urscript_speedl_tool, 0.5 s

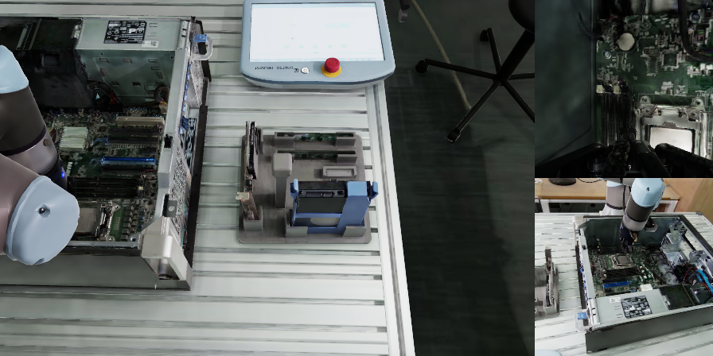R -313 680 243, -1 96 -28, 2 28 96, 0. Camera 734, -1 89 46, 100 1 0

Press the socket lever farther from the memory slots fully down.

speedl(in_tool([0.004, 0.001, 0.009, -0.02, 0.00, 0.00]), a=5)
rq_move(255)
